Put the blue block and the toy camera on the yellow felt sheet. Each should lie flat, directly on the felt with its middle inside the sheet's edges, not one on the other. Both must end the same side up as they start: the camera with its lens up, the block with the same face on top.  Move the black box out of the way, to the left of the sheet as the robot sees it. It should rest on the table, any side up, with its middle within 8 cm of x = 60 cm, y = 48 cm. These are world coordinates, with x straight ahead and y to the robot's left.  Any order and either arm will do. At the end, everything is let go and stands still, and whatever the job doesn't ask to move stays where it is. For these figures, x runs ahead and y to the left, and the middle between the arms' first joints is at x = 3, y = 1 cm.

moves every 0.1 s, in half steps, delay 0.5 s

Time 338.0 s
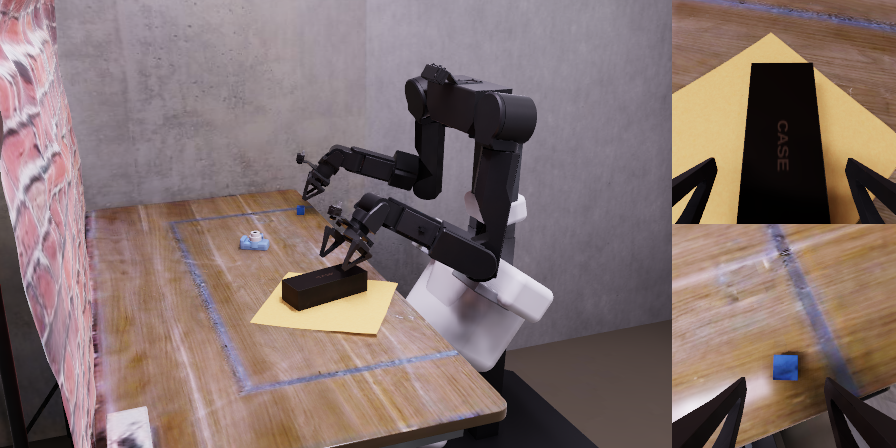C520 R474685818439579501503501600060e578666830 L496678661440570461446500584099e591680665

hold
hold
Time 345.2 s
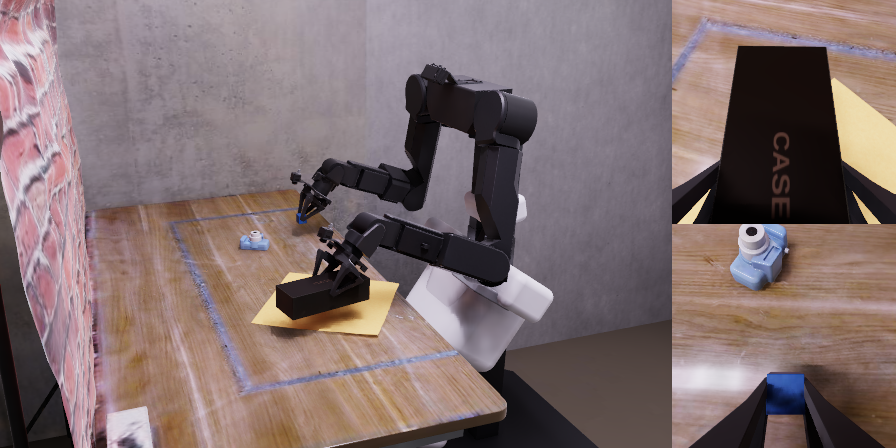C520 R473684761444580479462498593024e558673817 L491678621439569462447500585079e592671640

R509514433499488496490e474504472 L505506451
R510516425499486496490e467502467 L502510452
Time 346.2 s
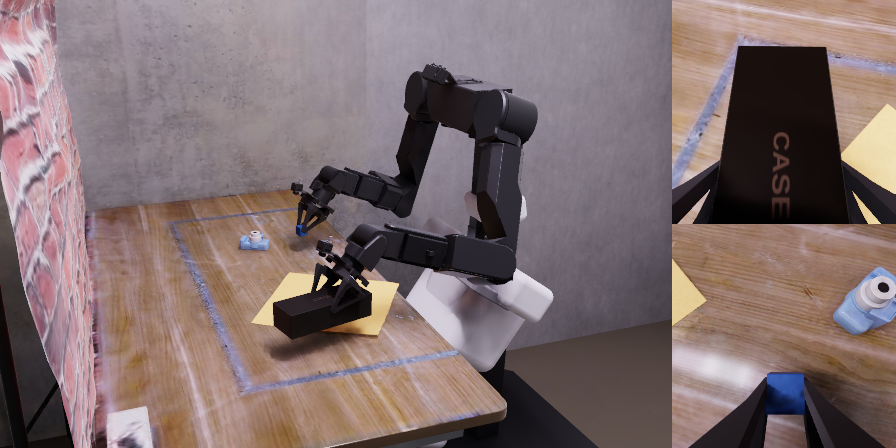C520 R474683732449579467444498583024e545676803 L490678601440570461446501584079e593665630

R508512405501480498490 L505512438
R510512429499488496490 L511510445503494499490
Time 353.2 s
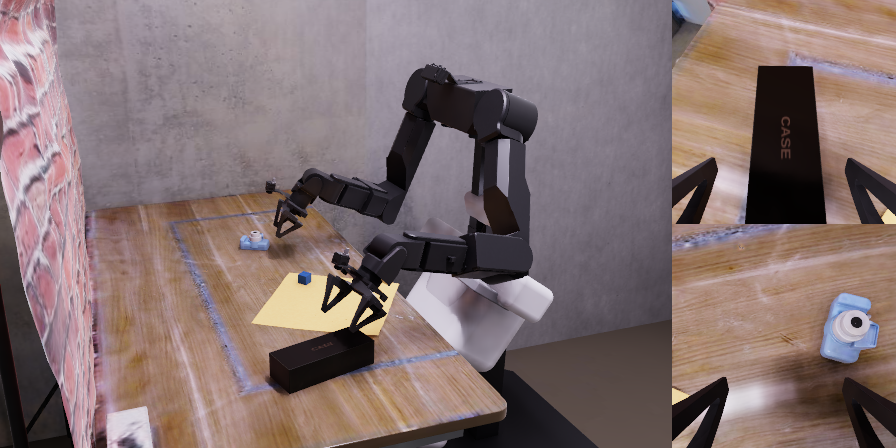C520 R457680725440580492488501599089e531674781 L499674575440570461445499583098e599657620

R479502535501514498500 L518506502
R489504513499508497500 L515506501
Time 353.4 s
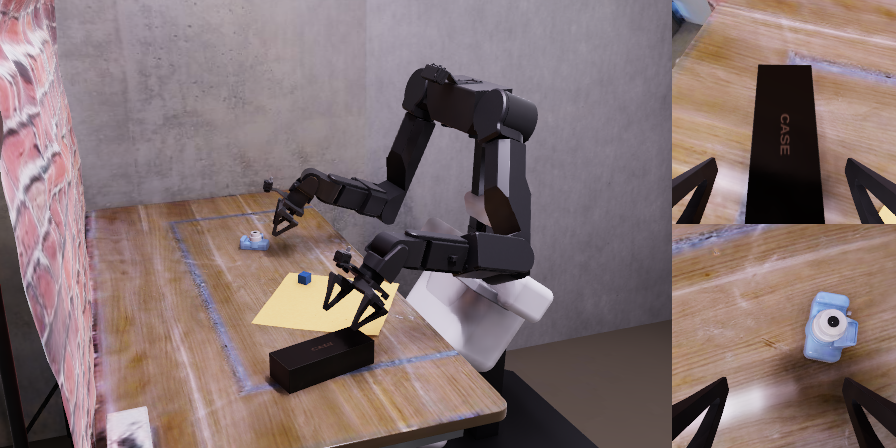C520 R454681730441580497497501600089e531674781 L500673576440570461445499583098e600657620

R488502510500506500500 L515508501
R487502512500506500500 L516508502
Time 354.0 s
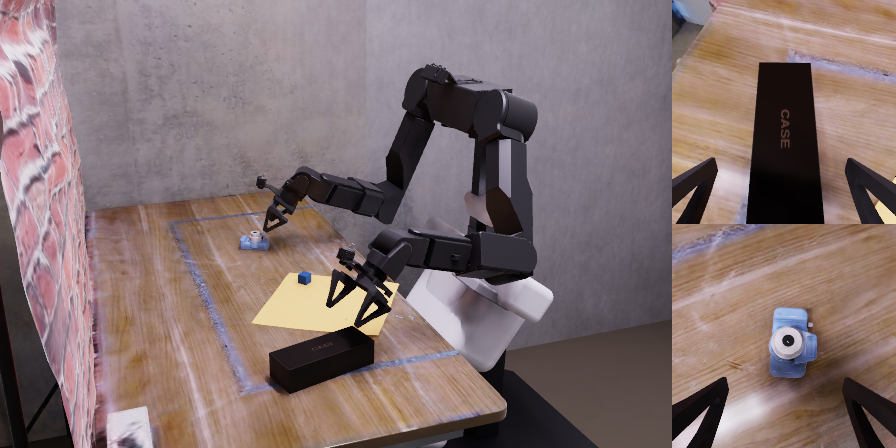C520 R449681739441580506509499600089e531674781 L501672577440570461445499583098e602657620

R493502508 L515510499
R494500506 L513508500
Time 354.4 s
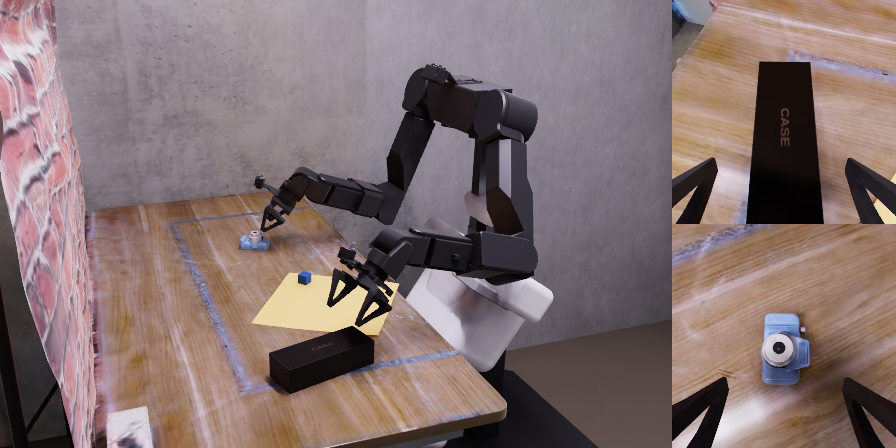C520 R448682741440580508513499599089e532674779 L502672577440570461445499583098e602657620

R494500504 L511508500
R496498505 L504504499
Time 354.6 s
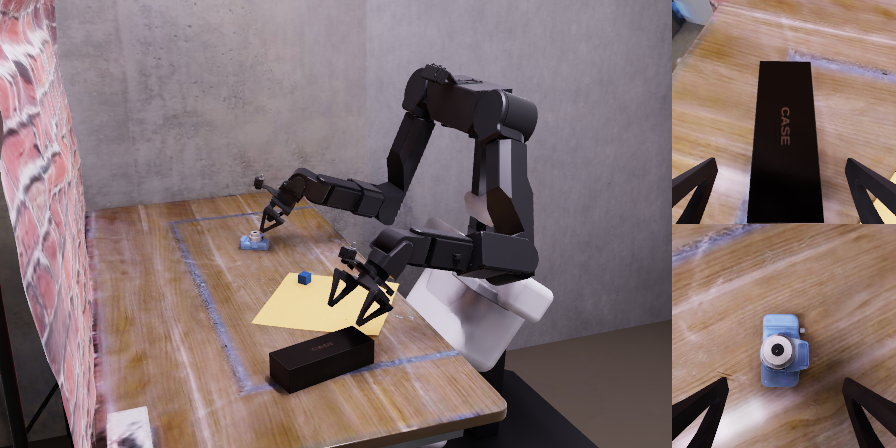C520 R447682742440580508513500599089e532674779 L502672577440570461445499583098e603657620

R497498503
hold
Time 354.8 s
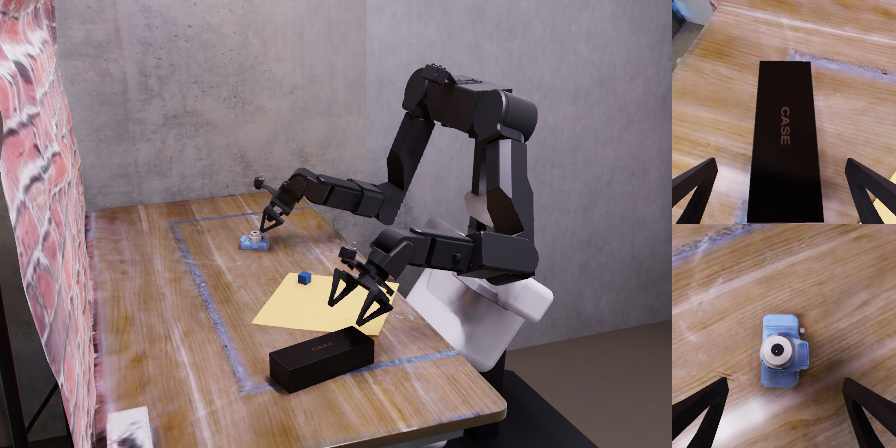C520 R447683742440580508513500599089e532674779 L502672577440570461445499583098e603657620

hold
hold
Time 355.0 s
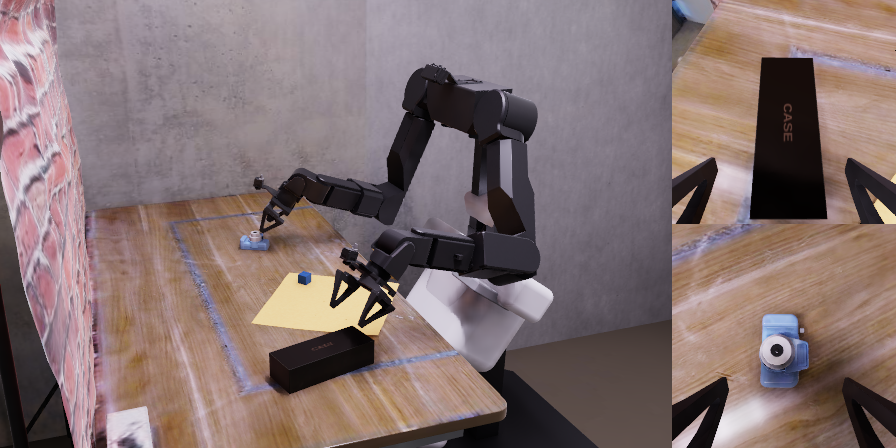C520 R447683742441580508514500599089e532674779 L503672577441570461445499583098e604657620

hold
hold
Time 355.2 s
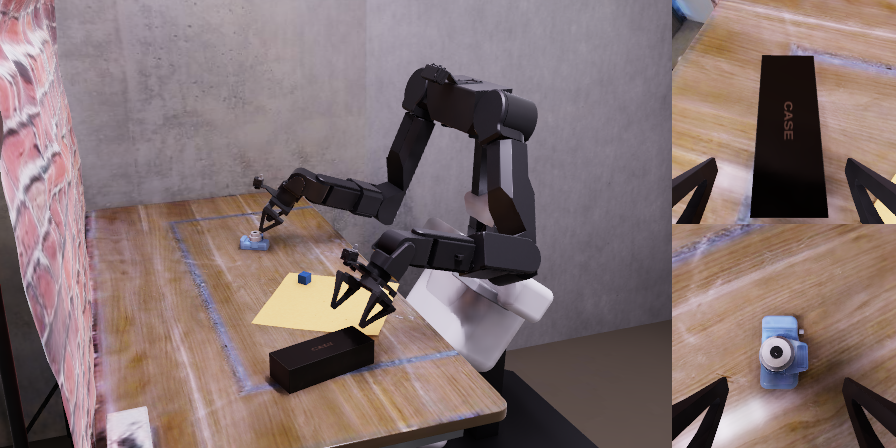C520 R447682742441580508514500599089e532674779 L503673577441570461445500583098e604657620

R494516500500504500500
R485532499
R482552498501504496500
R480560495
R483556494
R486546497
R491532495
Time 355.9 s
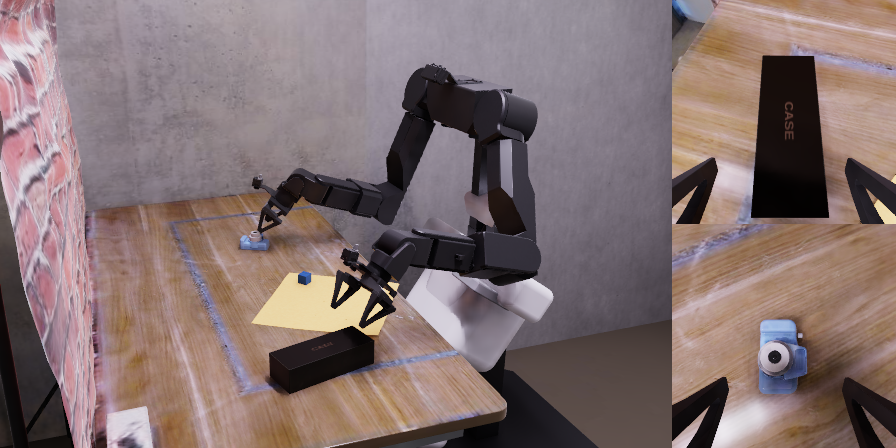C520 R445684743440579509515500599089e531674779 L503673577441570461445500583098e604657620

R494522492
R500512489
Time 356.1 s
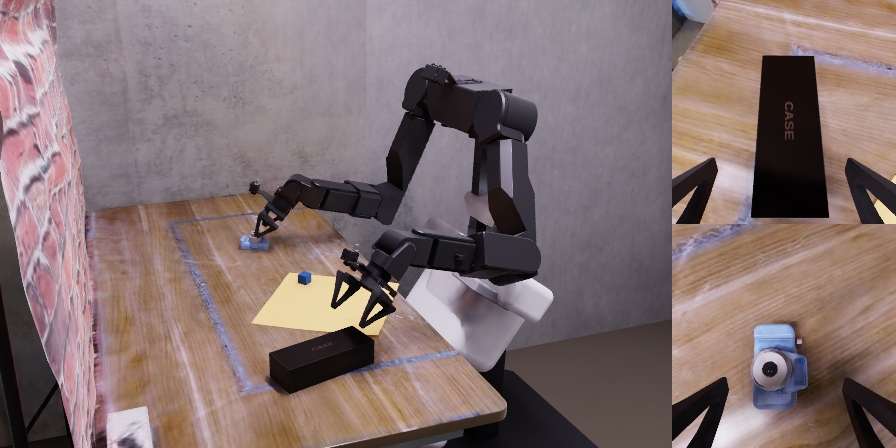C520 R443688743440579510516499599089e531674778 L503673577441570461445500583098e604657620

R501506490
R504500489498498499475
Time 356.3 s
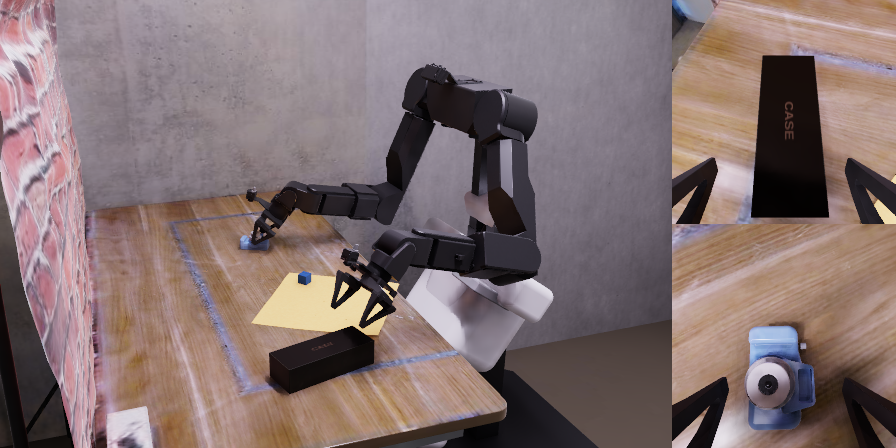C520 R441693744441580511517499599089e531674778 L503673577441570461445500583098e604657620

R504500489498498499475
R503500491497500501485
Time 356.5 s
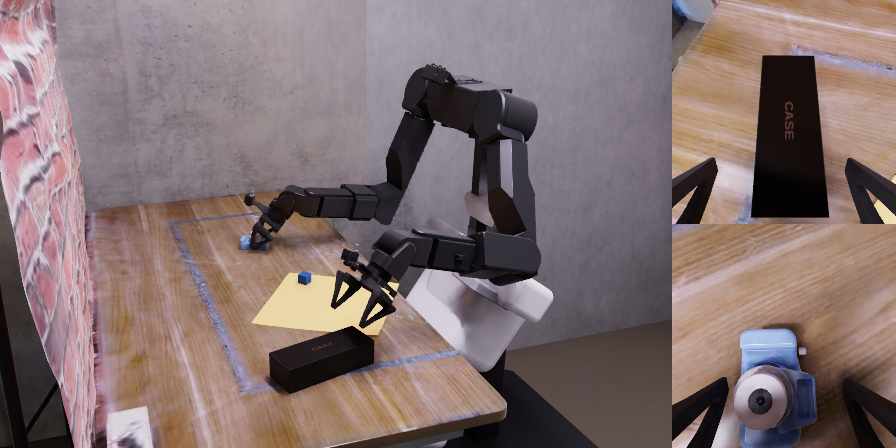C520 R440696744441580511517499598089e531674778 L503673577441570461445500583098e604657620

R503500491
R503500491
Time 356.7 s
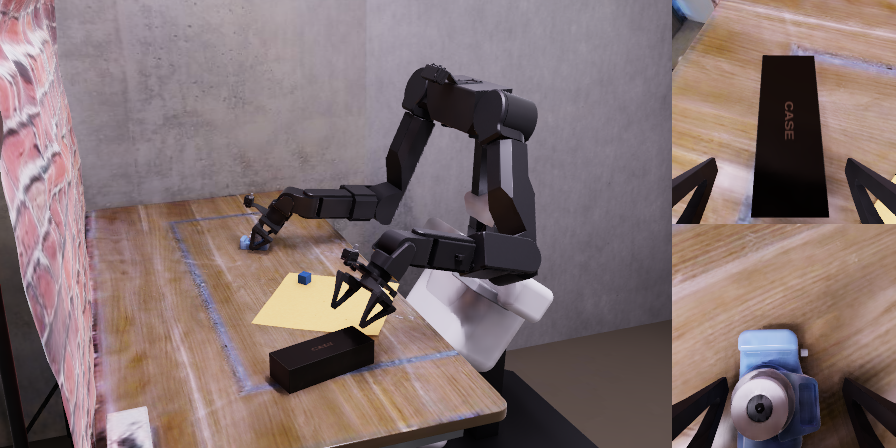C520 R439697744441580511517499598089e531674777 L503673577441570461445500583098e604657620

R502500494
R501500498500500500460
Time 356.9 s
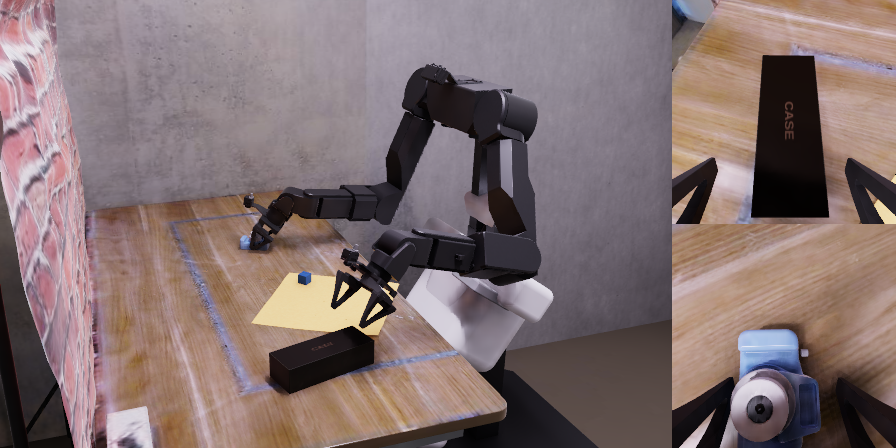C520 R439697744441580511517499599070e531674777 L503673577441570461445500583098e604657620

R500500500500500500460
R500500500500500500460
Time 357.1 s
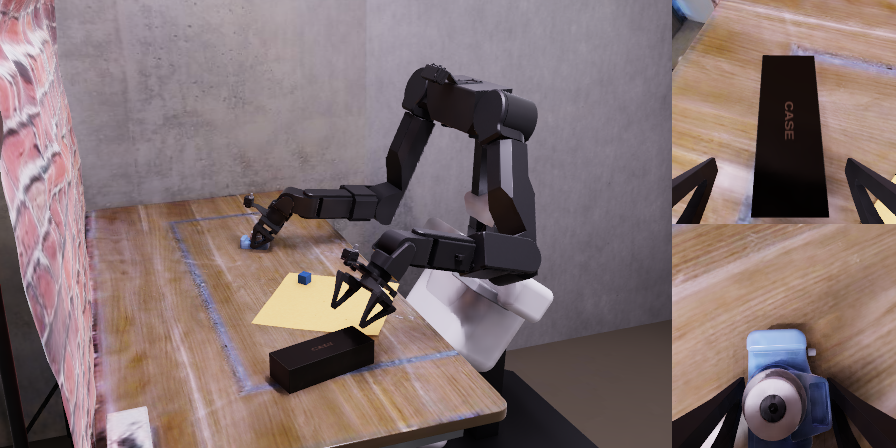C520 R439697744441580511517499599062e531674777 L503673577441570461445500583098e604657620

R500500500500500500460
R500500500500500500460
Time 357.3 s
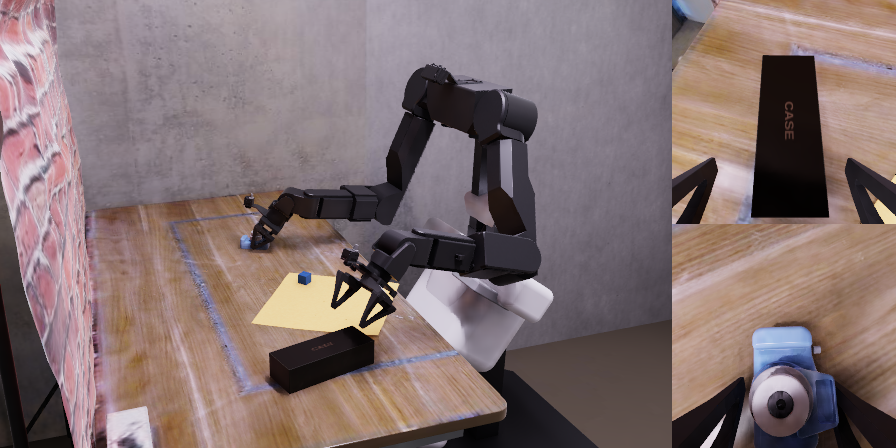C520 R439697743441580510517500599062e531674777 L503673577441570461445500583098e604657620

R500490500
R500480500
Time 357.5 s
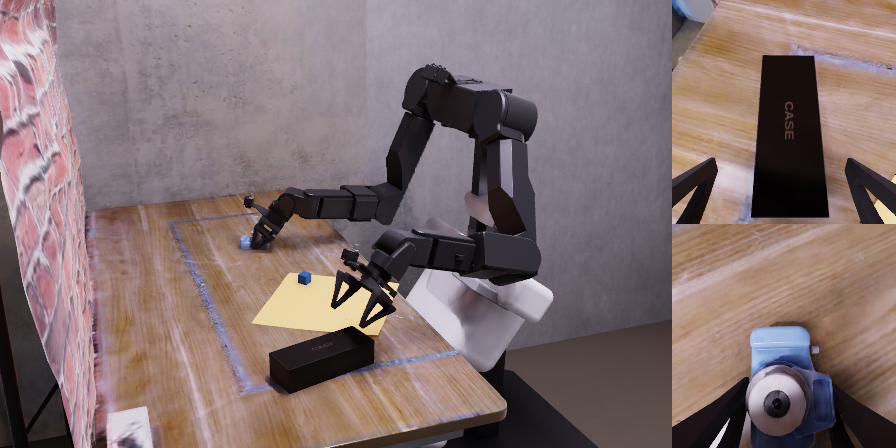C520 R439697743441580510517500599055e531674777 L503673577441570461445500583098e604657620

R500466500
R496452501
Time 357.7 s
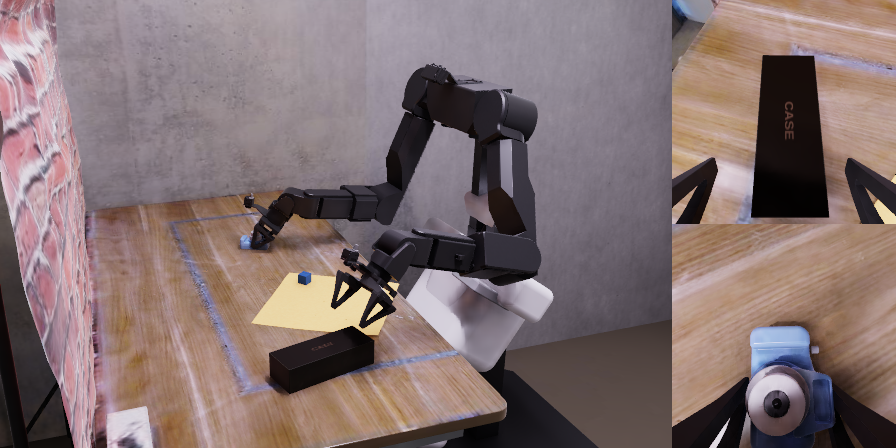C520 R439697743441580510517500599055e531674777 L503673577441570461445500583098e604657620

R491446501500498506490
R487448502501498509490
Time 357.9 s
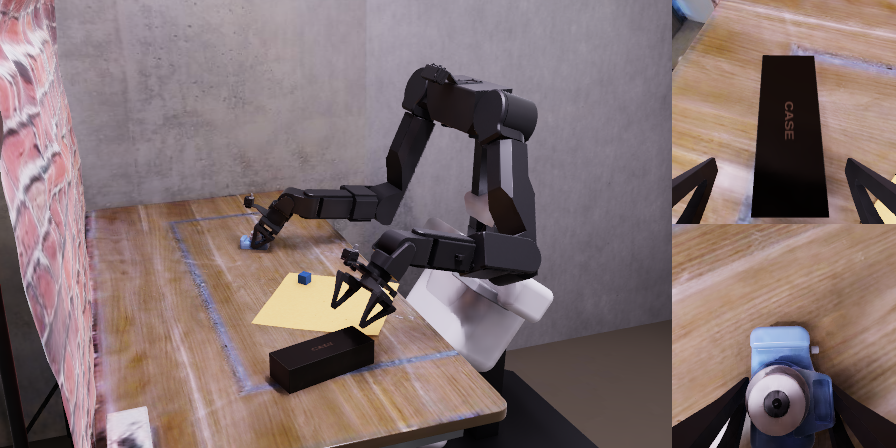C520 R439697743441580510517500599055e531674777 L503673577441570461445500583098e604657620

R490464503502500507490
R492478506502500505490
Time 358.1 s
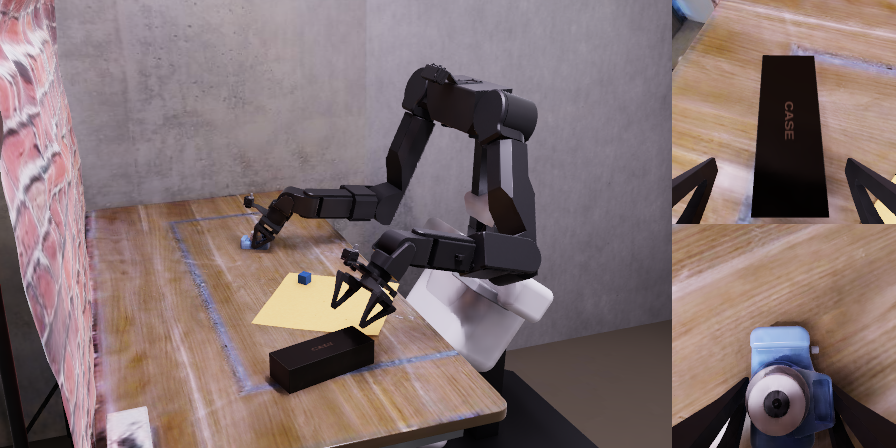C520 R440697743443582510517499599055e531674776 L503673577441570461445500583098e604657620

R491484507504498506490
R492484506504498506490
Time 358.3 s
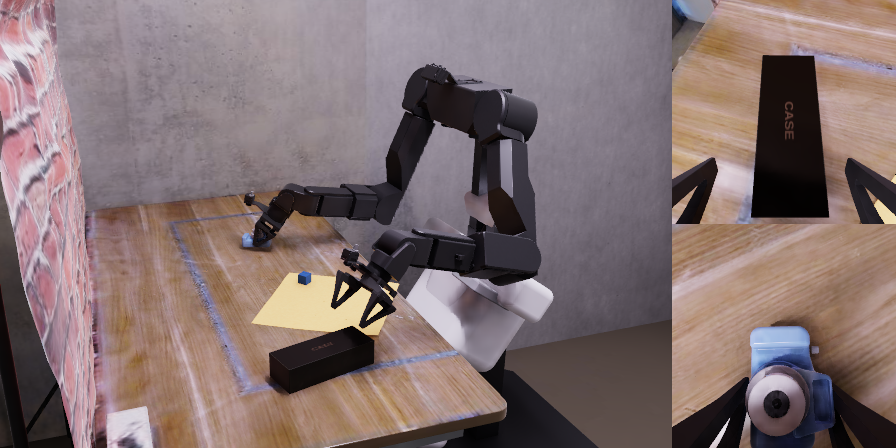C520 R441694743444582510517500598055e530674776 L503673577441570461445500583098e604657620

R493484508
R492486510
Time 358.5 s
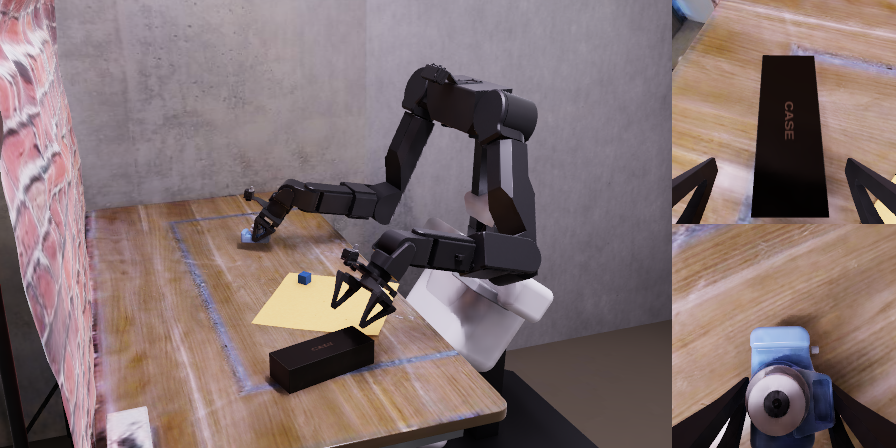C520 R441691742443582509517501599055e529673776 L504673577441570461445500583098e604657620

R492490510
R496496505
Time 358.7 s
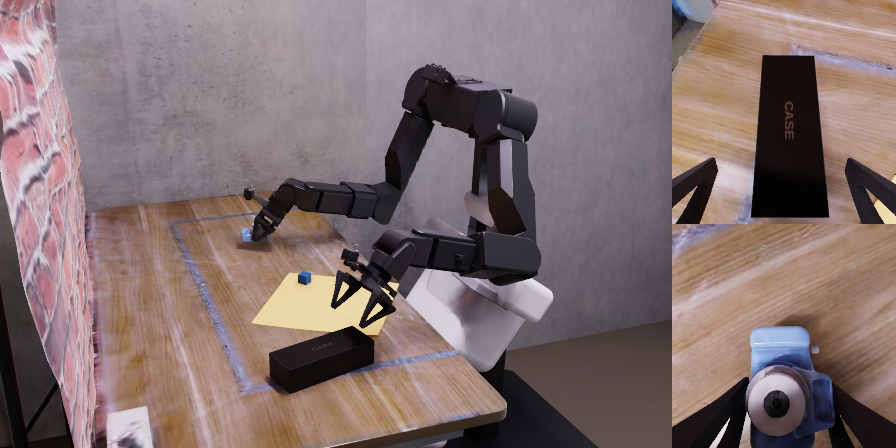C520 R441691742443582509517501599055e529673776 L504673577441570461445500583098e604657620

hold
hold
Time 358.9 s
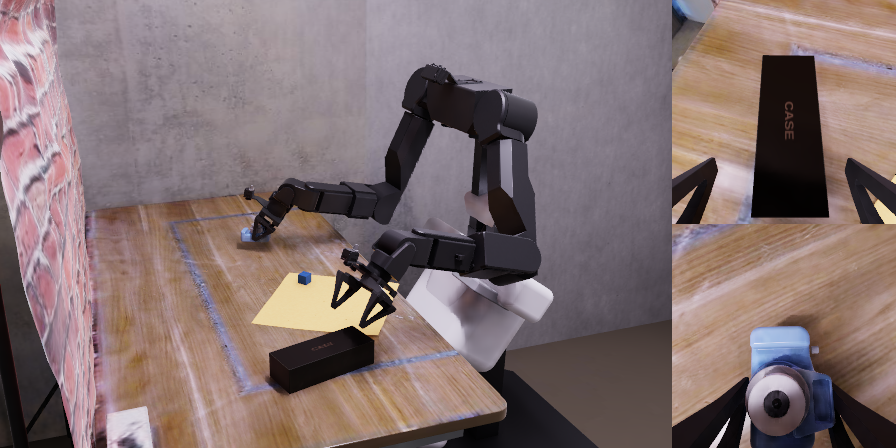C520 R441690741443581509517500599055e529673776 L504673577441570461445500583098e604657620

hold
hold
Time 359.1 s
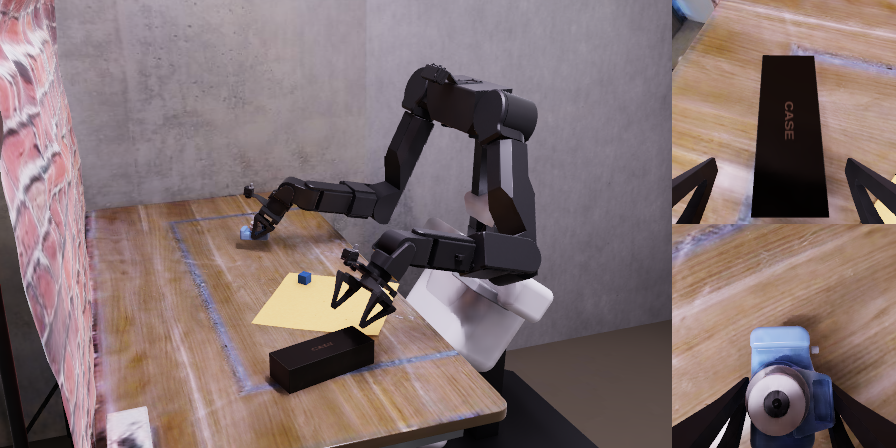C520 R440689742442581510517500599055e529673777 L504673577441570461445500583098e604657620

R511494487500492500490
R520488473500484500490
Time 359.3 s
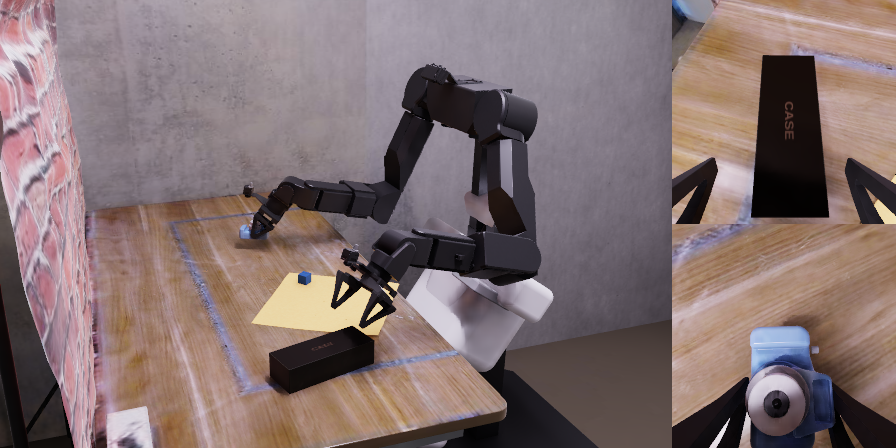C520 R440689743441580510517500599055e528673777 L504673577441570461445500583098e604657620

R536486453498474499490
R547494445498466499490
R540508465499478497490
R539512467501478498490
R541510455501470498490
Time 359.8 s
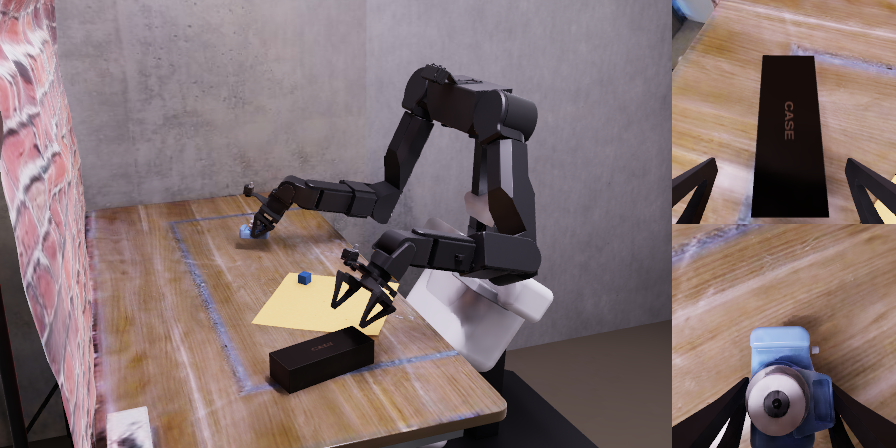C520 R440687741441580508513499599055e528673777 L504673577441570461445500583098e604657620

R539510461499476497490
R541514462499478496490
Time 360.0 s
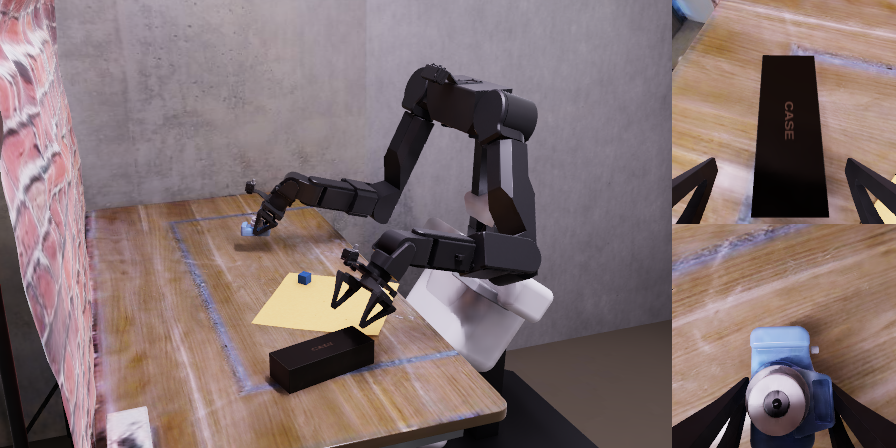C520 R442684735439579502503500600055e529673778 L504673577441570461445500583098e604657620

R545512452501470496490
R539510461501476498490
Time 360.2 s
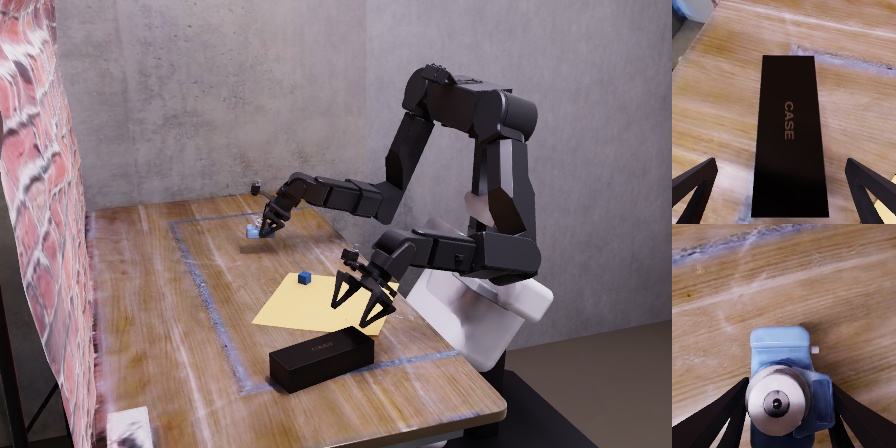C520 R446684731439579497494500600055e530674779 L504673577441570461445500583098e604657620

R543512464499476497490
R546514455499470496490
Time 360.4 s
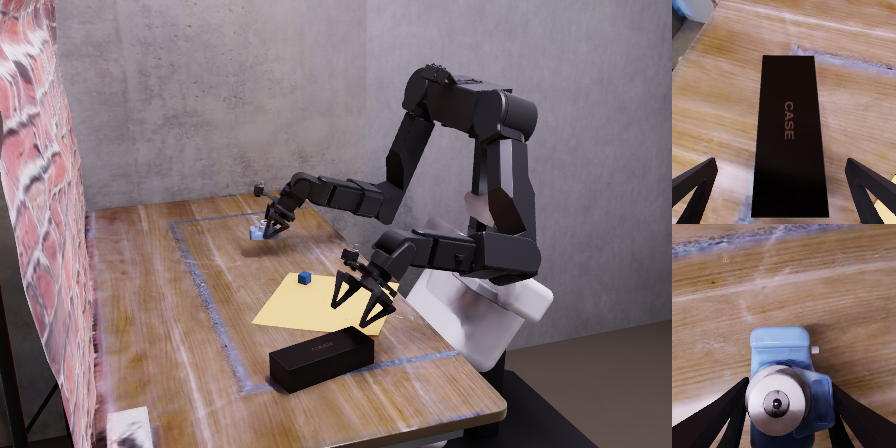C520 R449684727440579491484500599055e531674780 L504673577441570461445500583098e604657620

R540514465501478498490
R539512461501476498490
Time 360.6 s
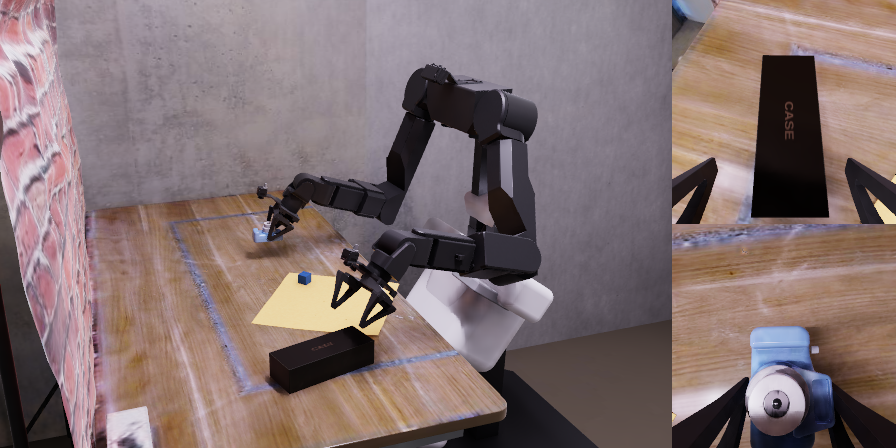C520 R452684722441579485476500597055e531674780 L504673577441570461445500583098e604657620

R547512451501470496490
R539512461499478496490
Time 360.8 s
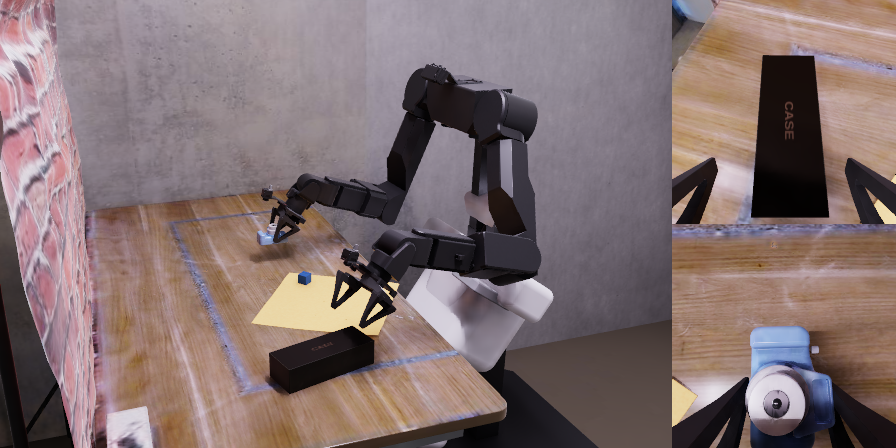C520 R455683718443579480467500594055e532674780 L504673577441570461445500583098e604657620

R539510461499476497490
R546510448499468497490
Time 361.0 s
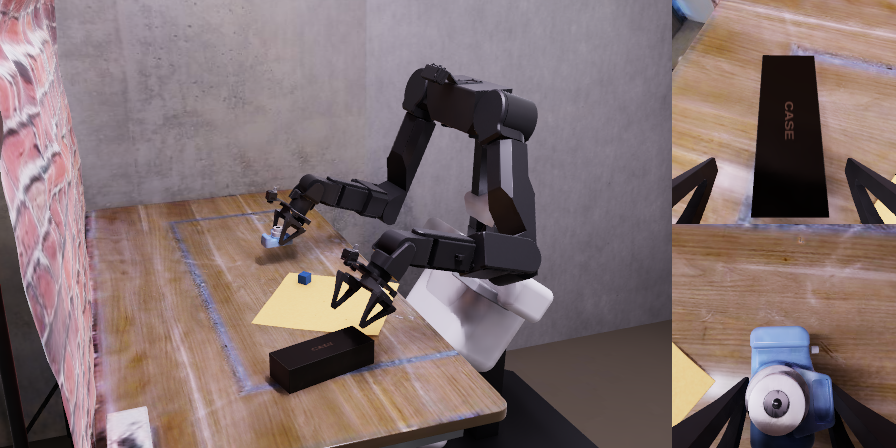C520 R459683714445580475458499591055e532674781 L504673577441570461445500583098e604657620

R538510460501476496490
R535508462501478498490
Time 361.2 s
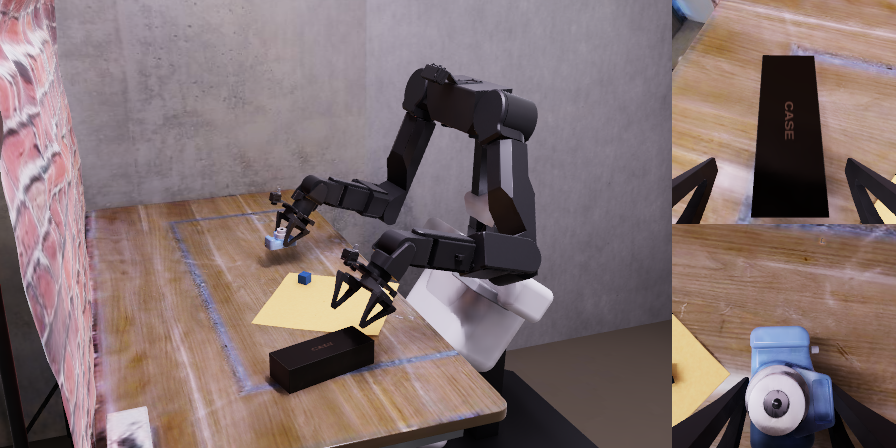C520 R462684709447580470450499586055e532674781 L504673577441570461445500583098e604657620

R539506450499470497490
R532504458499476497490
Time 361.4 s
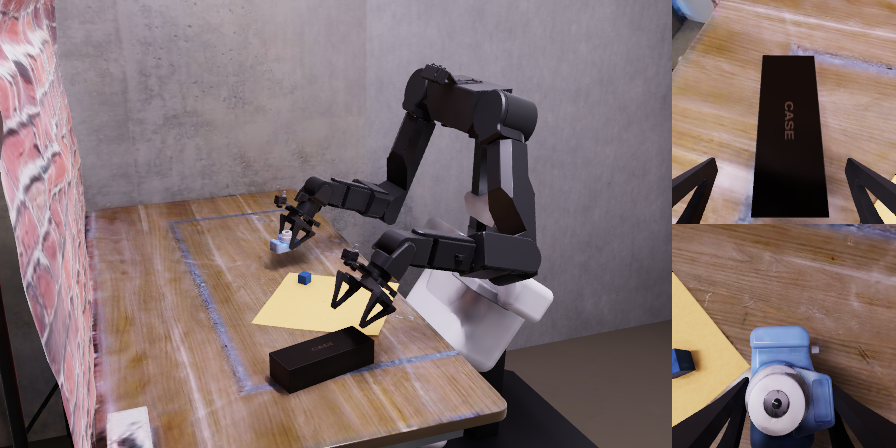C520 R465684705450580466443499582055e532674781 L504673577441570461445500583098e604657620

R525502460501478498490
R536506447501470498490
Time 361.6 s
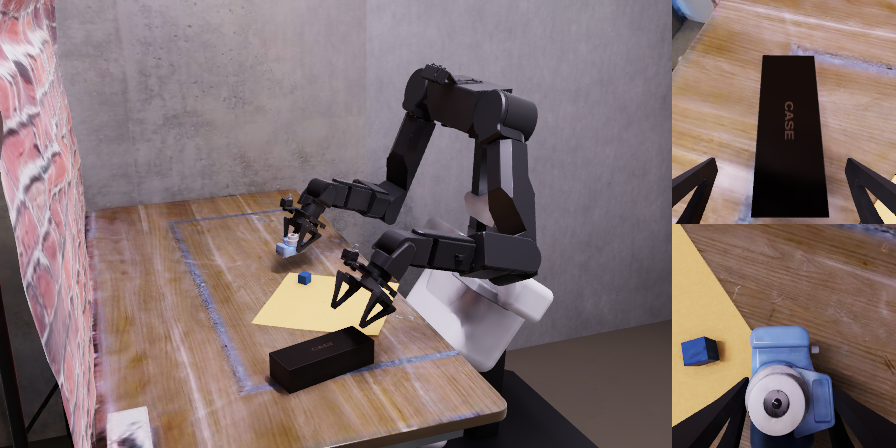C520 R469684700454580461434499575055e531674781 L504673577441570461445500583098e604657620

R531510456501478498490
R531512456501478496490
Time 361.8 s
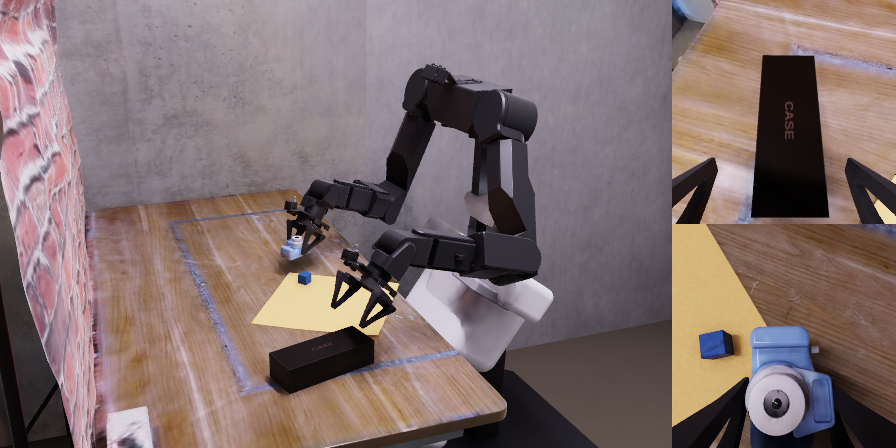C520 R473685697459580457428500569055e531674781 L504673577441570461445500583098e604657620

R541514445501470496490e473484482
R530510451501478496490e473484482
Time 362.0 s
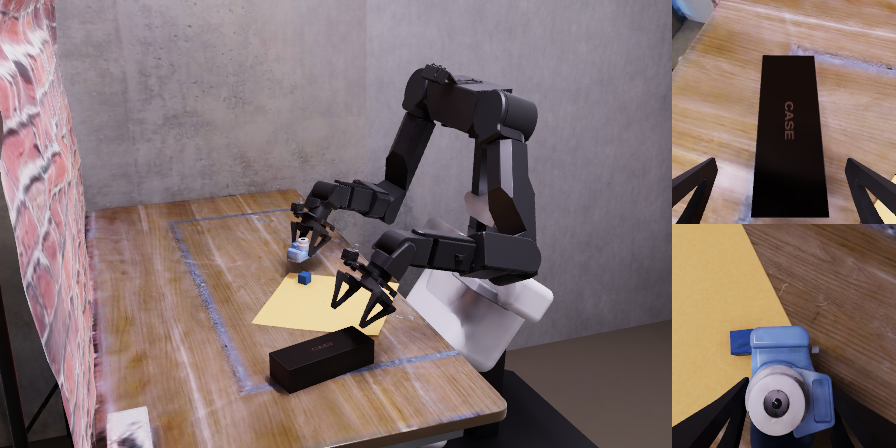C520 R476684692462580453422500562055e530673780 L504673577441570461445500583098e604657620

R529510455503476497490
R538514446501470496490
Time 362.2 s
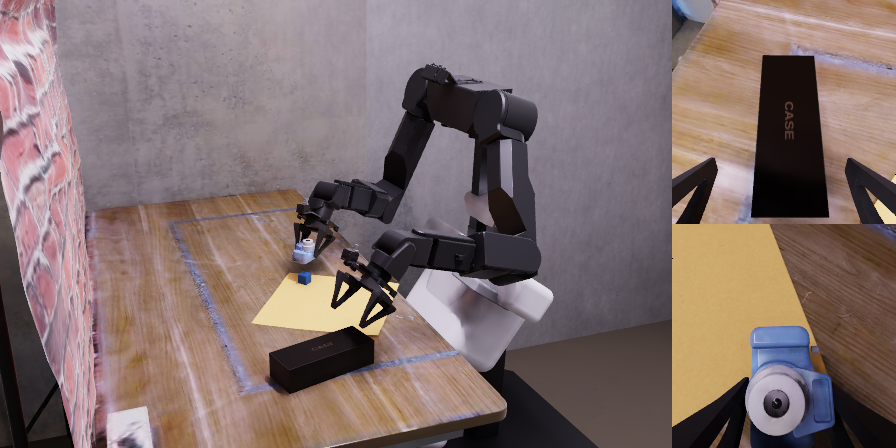C520 R479684688466579449416499554055e528673779 L504673577441570461445500583098e604657620

R529514455501478496490
R535512449500478494490
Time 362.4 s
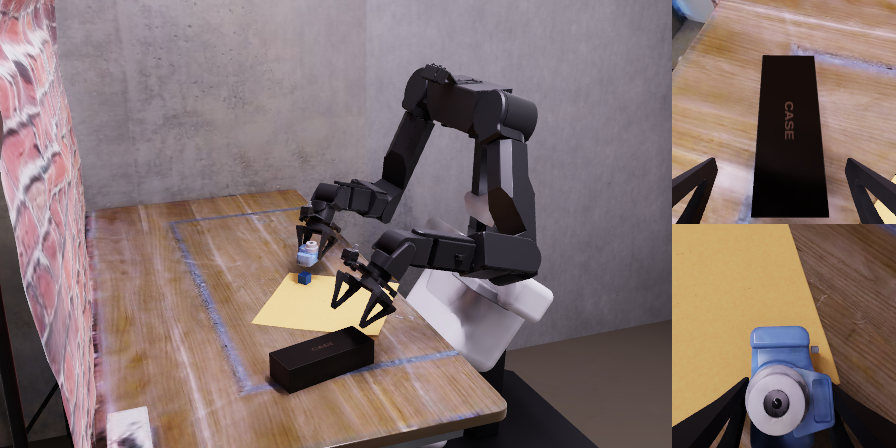C520 R483684684471580447411499546055e527672778 L504673577441570461445500583098e604657620

R546510436499470496490
R537510443499476496490
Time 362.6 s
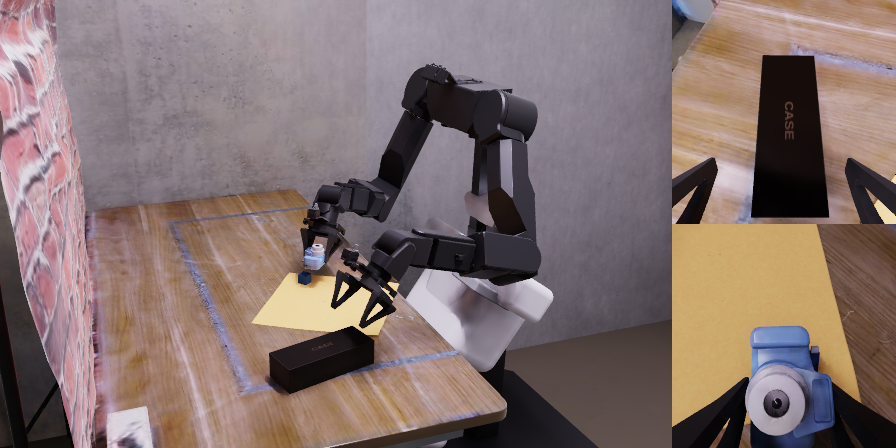C520 R486684680476580445408498538055e523670777 L504673577441570461445500583098e604657620

R537512445500478494490
R538522448502476494490
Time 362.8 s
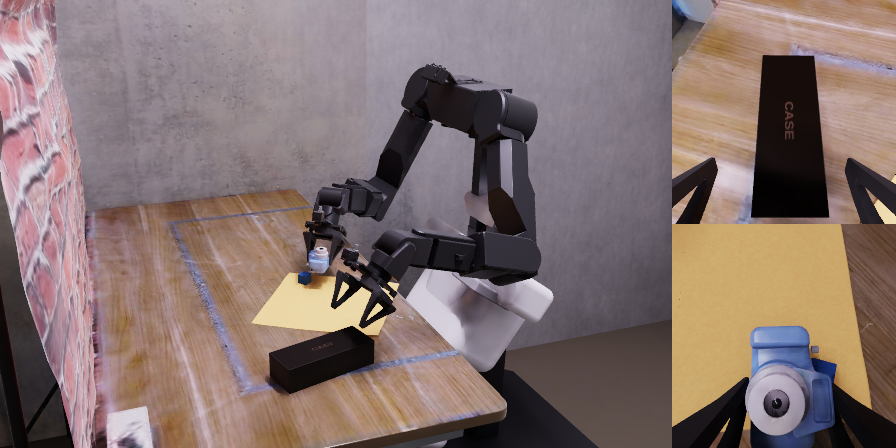C520 R488685676481580443404498529055e521669776 L504673577441570461445500583098e604657620

R535522451501478496490e479480463
R528522457499484496490e484482469
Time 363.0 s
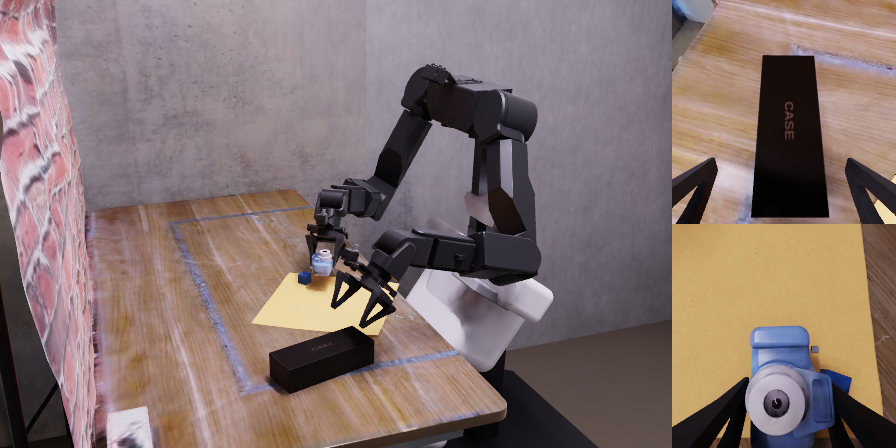C520 R491686673486580442402498521055e520668774 L504673577441570461445500583098e604657620

R519528471501488496490
R517532476502492494490
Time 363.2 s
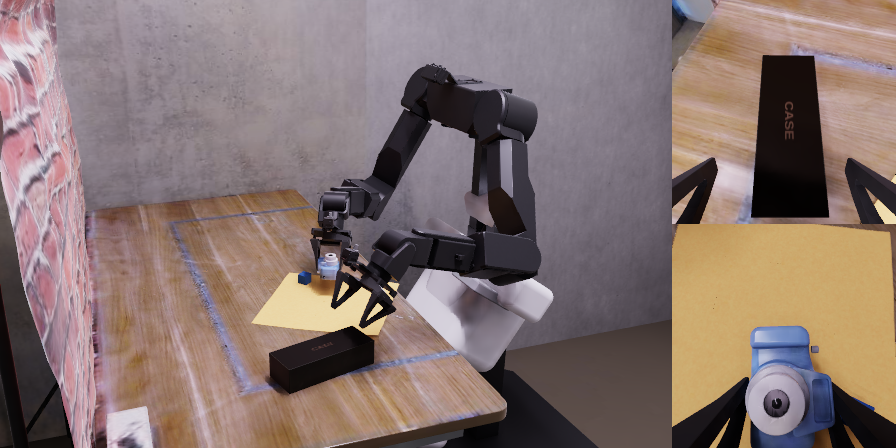C520 R495686668491580441401498512055e518666770 L504673577441570461445500583098e604657620

R521526476502492494490
R520518475501492496490
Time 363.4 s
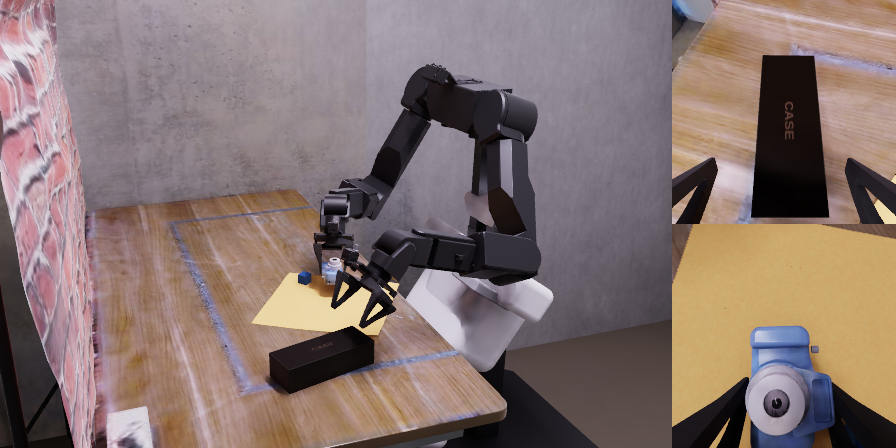C520 R498688664497580440400498504055e516665768 L504673577441570461445500583098e604657620

R513508477
R511510481
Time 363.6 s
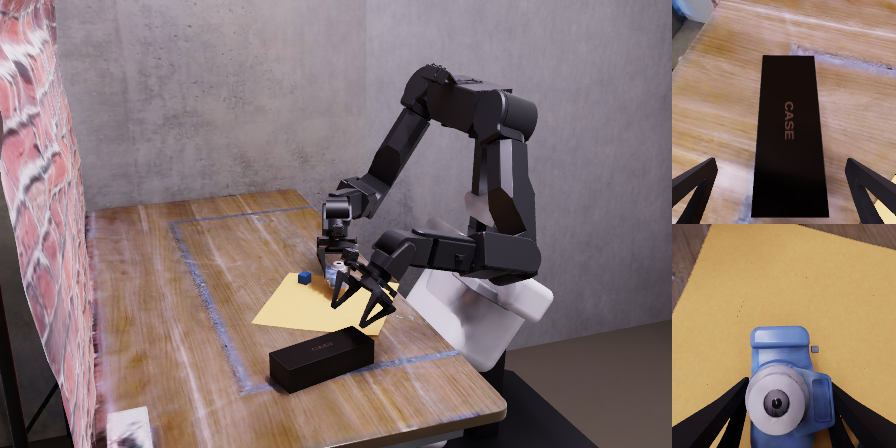C520 R499689661499580440400498498055e514663766 L504673577441570461445500583098e604657620

R512512483
R514516484499496496490e494492487
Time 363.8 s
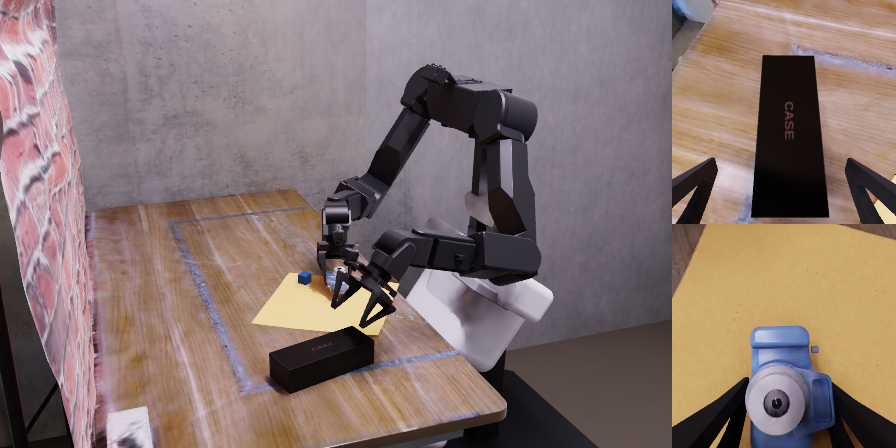C520 R500693660502580441400499495055e514662765 L504673577441570461445500583098e604657620

R515518482499496496490e492490487
R508516488
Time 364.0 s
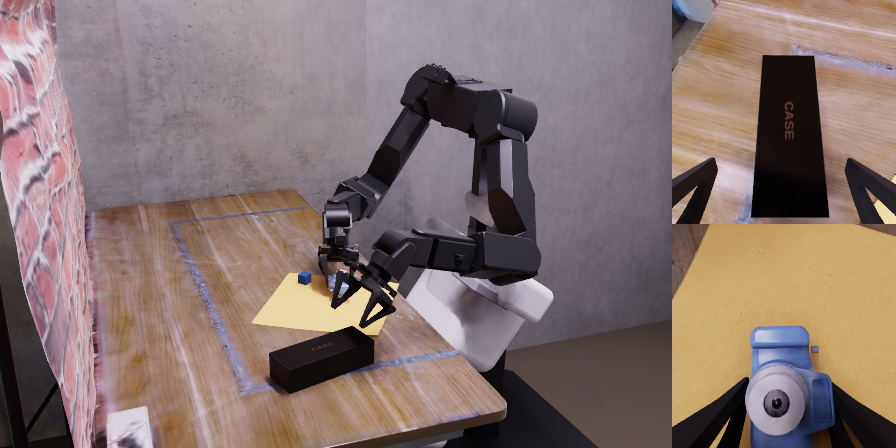C520 R501694659503581441400499493055e514662764 L504673577441570461445500583098e604657620

R502512494
R504508495
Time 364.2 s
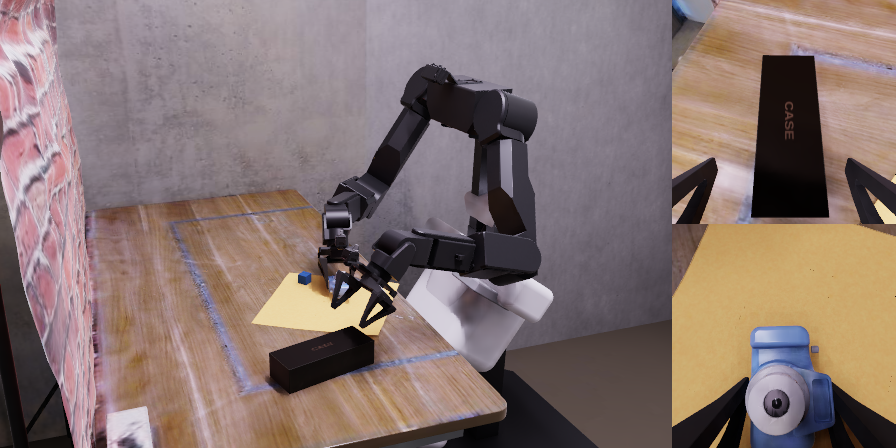C520 R501695659503581441400499493055e514662764 L504673577441570461445500583098e604657620

R505506493
R503506492
